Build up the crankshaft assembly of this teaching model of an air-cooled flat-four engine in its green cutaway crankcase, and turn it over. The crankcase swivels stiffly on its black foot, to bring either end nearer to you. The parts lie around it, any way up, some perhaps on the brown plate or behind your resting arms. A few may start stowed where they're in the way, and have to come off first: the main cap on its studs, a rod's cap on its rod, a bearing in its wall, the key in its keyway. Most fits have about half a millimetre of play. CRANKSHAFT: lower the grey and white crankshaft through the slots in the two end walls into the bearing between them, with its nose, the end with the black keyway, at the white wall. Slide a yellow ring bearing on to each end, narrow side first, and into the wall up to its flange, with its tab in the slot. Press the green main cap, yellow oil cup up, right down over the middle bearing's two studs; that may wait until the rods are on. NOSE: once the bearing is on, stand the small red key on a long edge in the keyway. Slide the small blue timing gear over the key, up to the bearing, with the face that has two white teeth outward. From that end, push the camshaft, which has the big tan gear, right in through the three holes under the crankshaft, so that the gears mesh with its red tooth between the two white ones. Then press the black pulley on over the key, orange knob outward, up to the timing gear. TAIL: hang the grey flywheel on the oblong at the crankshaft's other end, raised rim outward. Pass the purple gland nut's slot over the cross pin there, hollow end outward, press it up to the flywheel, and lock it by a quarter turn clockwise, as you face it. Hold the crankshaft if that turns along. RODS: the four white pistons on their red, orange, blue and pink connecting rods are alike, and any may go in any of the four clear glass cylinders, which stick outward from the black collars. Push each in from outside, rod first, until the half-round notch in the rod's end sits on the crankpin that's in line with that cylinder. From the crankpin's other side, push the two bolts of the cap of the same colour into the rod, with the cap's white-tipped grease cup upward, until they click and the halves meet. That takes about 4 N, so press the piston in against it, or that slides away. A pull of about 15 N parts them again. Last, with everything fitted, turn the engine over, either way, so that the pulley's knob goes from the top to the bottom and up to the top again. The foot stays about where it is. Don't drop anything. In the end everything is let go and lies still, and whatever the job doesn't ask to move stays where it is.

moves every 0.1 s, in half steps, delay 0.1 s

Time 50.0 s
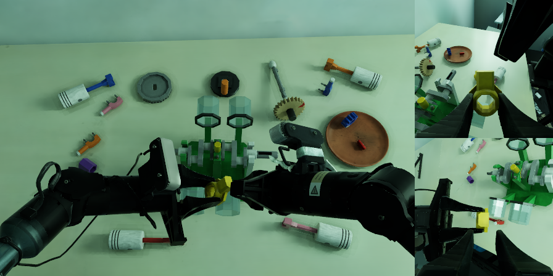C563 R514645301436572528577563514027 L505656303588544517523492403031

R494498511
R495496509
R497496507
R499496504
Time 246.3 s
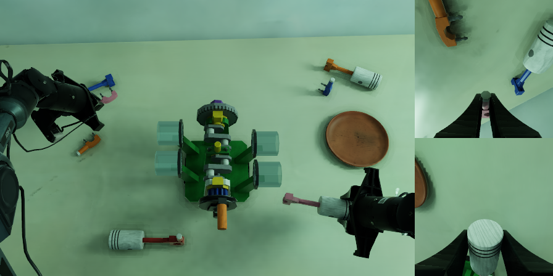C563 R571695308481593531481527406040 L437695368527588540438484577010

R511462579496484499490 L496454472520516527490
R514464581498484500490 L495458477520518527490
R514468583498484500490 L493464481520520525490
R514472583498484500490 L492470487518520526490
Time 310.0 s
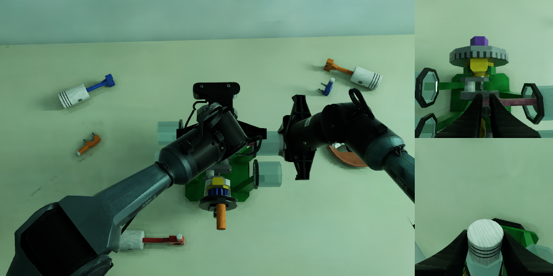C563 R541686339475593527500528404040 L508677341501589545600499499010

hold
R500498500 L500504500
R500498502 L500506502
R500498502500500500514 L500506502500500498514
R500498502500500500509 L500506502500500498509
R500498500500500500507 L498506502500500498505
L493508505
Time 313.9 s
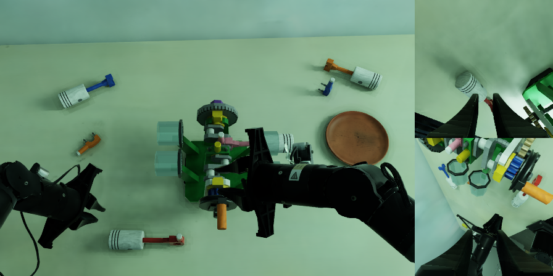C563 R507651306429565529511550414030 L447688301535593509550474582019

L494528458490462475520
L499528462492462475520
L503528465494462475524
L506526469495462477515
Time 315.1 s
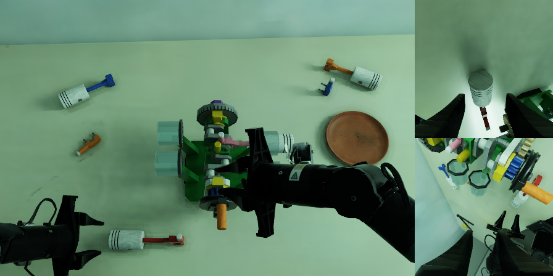C563 R507651306429565529511550414030 L446698292548585524503472596052

L513514492495498495500
L513510490495502495500
L511508490495502495500
L511506490495504497500
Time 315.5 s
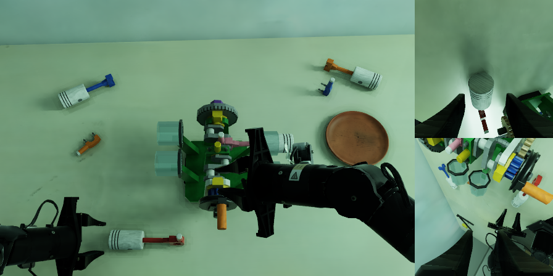C563 R507651306429565529511550414030 L447700292548584525500472596052

L509504491495504497500
L509504491495502497500
L507504491
L507502493
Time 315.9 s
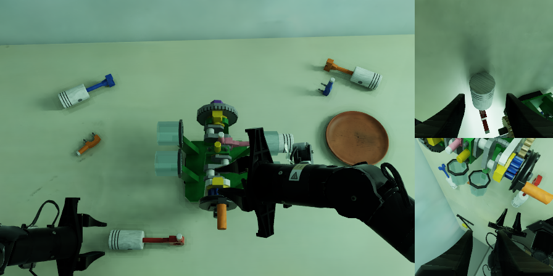C563 R507651306429565529511550414030 L447700292548584524501472596052

L505500495
L504500497
hold
hold
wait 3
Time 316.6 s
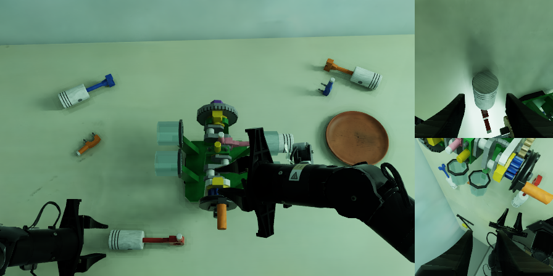C563 R507651306429565529511550414030 L448701291549584523501474596052

hold
L511514505
L519526507
L518532510
L506522511
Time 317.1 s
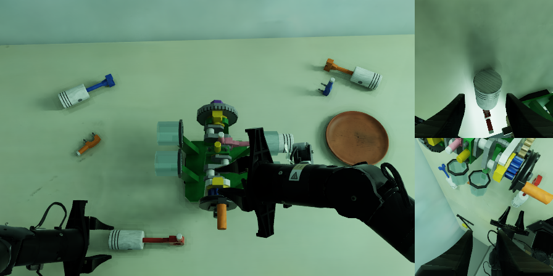C563 R507651306429565529511550414030 L451703291551583521501475597052

L502520512
L501520510
L503520508
L501518508
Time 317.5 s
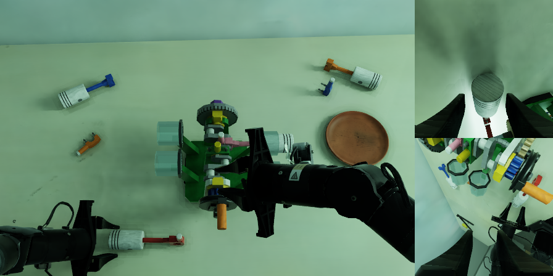C563 R507651306429565529511550414030 L453706292551583522501474597052

L499516508
L499516508
L501516506
L499514506
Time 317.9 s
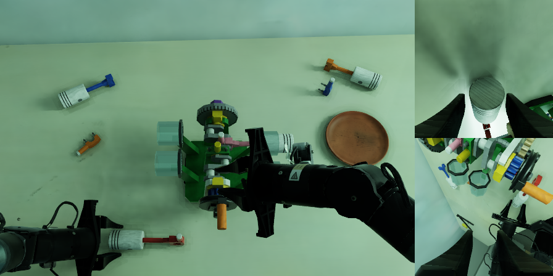C563 R507651306429565529511550414030 L454708293551583522501474597052

L497510505
L494508503
L494506501
L494504501
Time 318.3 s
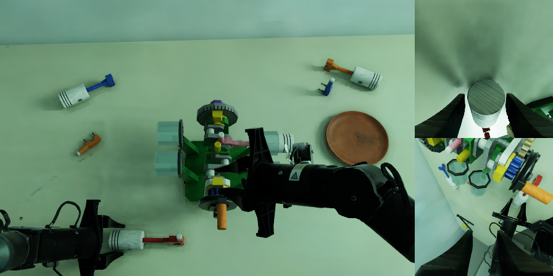C563 R507651306429565529511550414030 L455709293551583522501474597052

L494504501
L492504501
L494502501500500502485
L496502501500500502485
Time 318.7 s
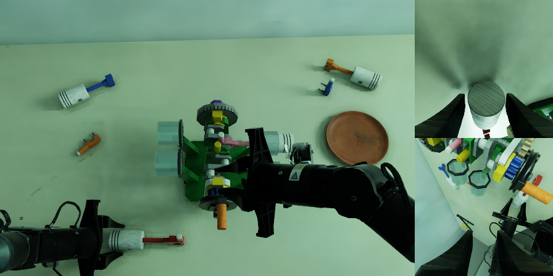C563 R507651306429565529511550414030 L454709293550584522501474596048

L498502500500502502492
hold
hold
hold
L498500500500500500460
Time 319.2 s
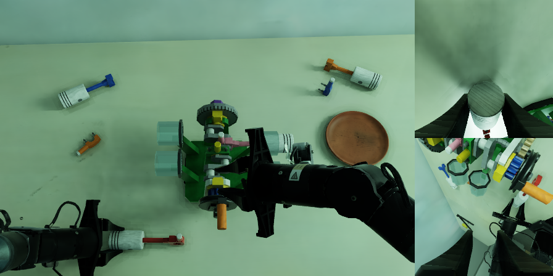C563 R507651306429565529511550414030 L454710293550584522501474596040

L498500500500500500460
L498500500500500500461
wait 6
R483514507504498501492 L504478501502500498490
R465526511507498503492 L507456503
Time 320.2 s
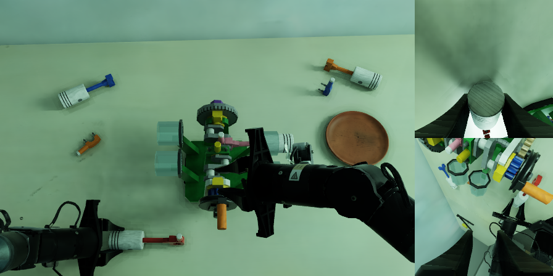C563 R507651306429564529511550414028 L454709293550584522501474596040

R456536516506498501500 L508432515510498499490
R456542520 L511414531516496502490
R470532516 L512428527514496500490
R483518510 L516428530520494499490
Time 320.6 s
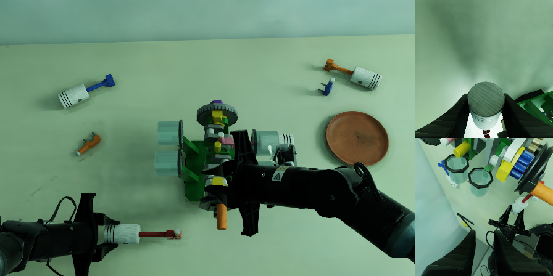C563 R501656308428563530511553416023 L453701296546584527502469595040

R493508507 L519422534526494498490
R495506505 L519428534526496498490
R497506505 L520422538528494498490
R497506505 L522416537532492497490
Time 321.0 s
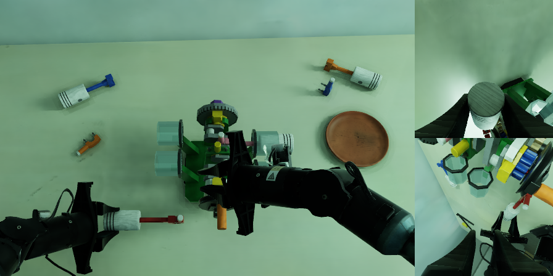C563 R500657309428563530511553416023 L455691300545581538501458591040

R497504505 L519420534530492496490
R499502504 L519416532529492494490
L520418525529494492490
R498496502 L519420521527494492490
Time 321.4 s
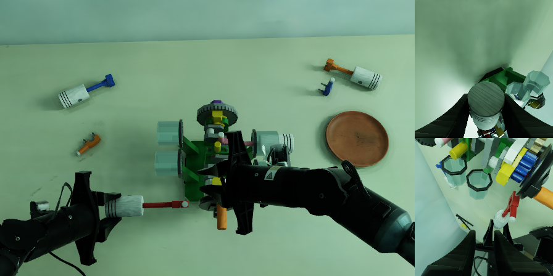C563 R500658309429563530512553416023 L458681304544575550498445584040

R498496500 L517434518523494491490
L514440514519494491490
L514446510517496491490
L514448510517496491490
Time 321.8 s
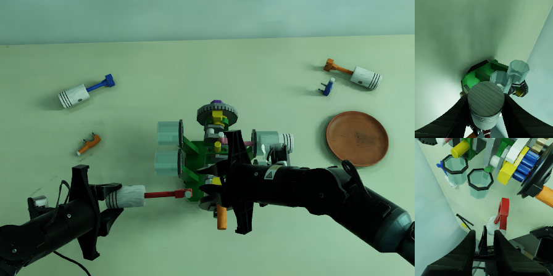C563 R499658309428563530512553416023 L460674306545568558495438578040

L511452508515498492490
L509456509513498494490
L509458507513498494490
L511458506513498492490
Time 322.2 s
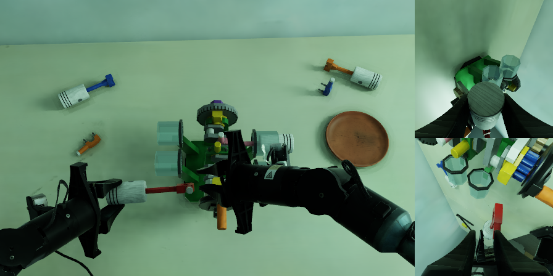C563 R499658309428563530512553416023 L461670307546565561494434575040

L509458507513498492490
L507462507511498492490
L507466507509498493490
L507470505509498495490
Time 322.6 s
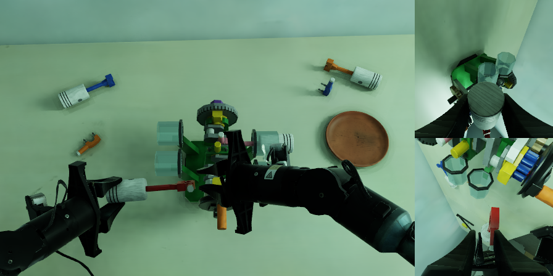C563 R499658309428563530511553416023 L461668307546563563493432573040

L507472505507498493490
L507474505507498493490
L505474505507498495490
L505478503505498495490
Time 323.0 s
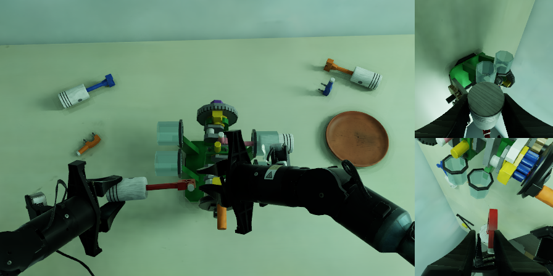C563 R499658309428563530511553416023 L462666307546562564493431572040

L503486504
L502494502
hold
hold
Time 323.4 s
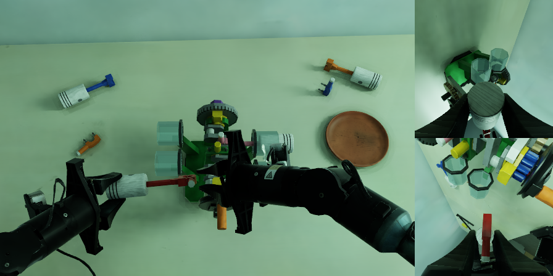C563 R499658309429563530511553416023 L462664308547560565491430571040

hold
hold
R490510503498500500500
R482518505496502501500
R479522505494502501500
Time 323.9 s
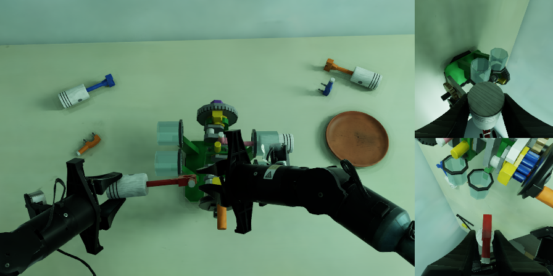C563 R499659310429563530511553416023 L462664308547560565491430571040

R484514502
R486510504
R486508504
R484510504
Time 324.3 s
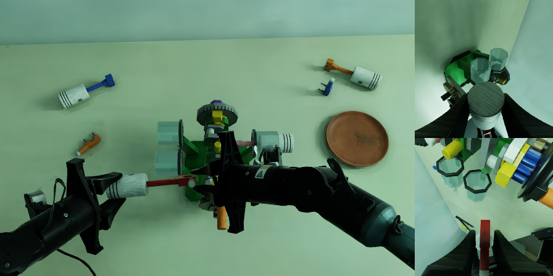C563 R496661310429564529511551414023 L462664308547560565491430571040

R486508504
R486508504
R486510504
R488508504
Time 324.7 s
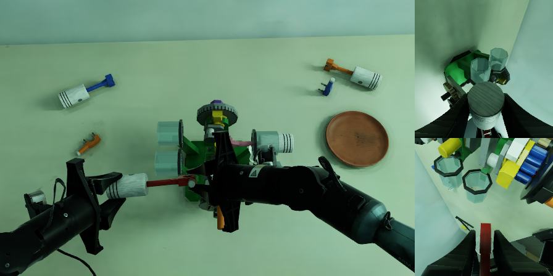C563 R494663311429564529511551414023 L462664308547560565491430571040

R492506503
R496502501
hold
hold
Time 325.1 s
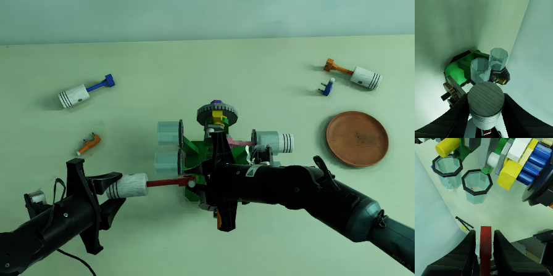C563 R494664311429564529510551414023 L462664308547560565491430571040

R498500500500498502487
R500500500500498502487
R500502498500500500495
R499502496
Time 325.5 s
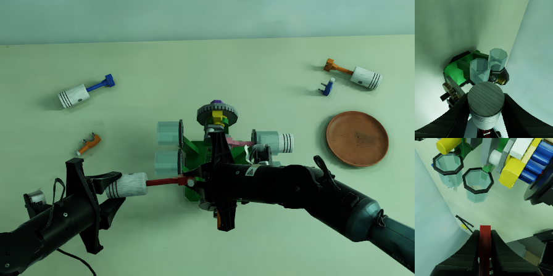C563 R493663312428563529511551415013 L462664308547559566491430570040

hold
hold
R502502500500498500487
R502502500500500500487
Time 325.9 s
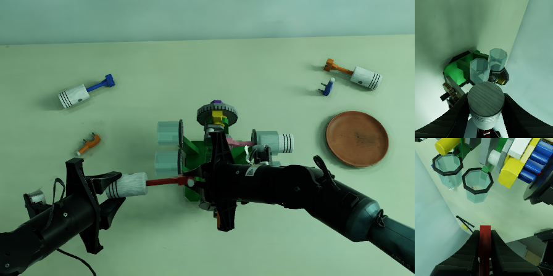C563 R493664312428563529510551414013 L462664308547559566491430570040

R502502498500498498488
hold
hold
hold
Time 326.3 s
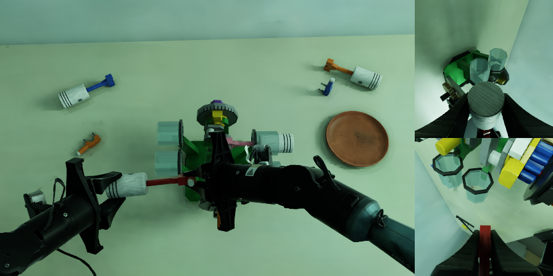C563 R493664312428563529510551415012 L462664308547559566491430570040

hold
hold
hold
R506500501500502500490 L494500499500496502490
R512500502502504500490 L486498498502494502490
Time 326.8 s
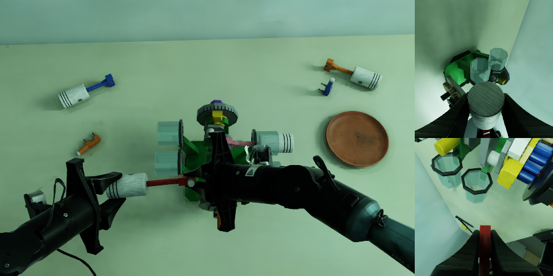C563 R493664311428564529511551414012 L462664308547560565491430571040

R519500505502506500490 L481498497503492504490
R525500506502508498490 L477498497503490504490
R530502512502510498490 L474502500503488506490
R535504515503512495490 L468502503503486508490
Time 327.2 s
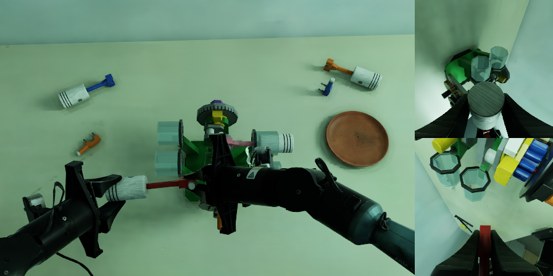C563 R493663310428564528511550414012 L462663306547559565490430571040

R537508521505512495490 L465502507505486507490
R540508527505514495490 L459502510507484509490
R545510532505514495490 L455502513507484509490
R548510536507516495490 L452502515507482509490
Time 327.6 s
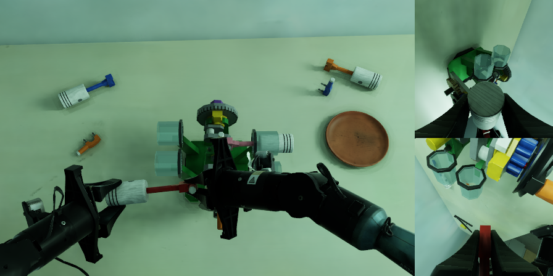C563 R495663309429564528510549414012 L462663304546560565490430571040

R539506529506514497490 L458502514507484509490
R523494517506510501490 L475502506505490505490
R518490514504508501490 L480504501503492504490
R516490514504506501490 L480504501503494504490
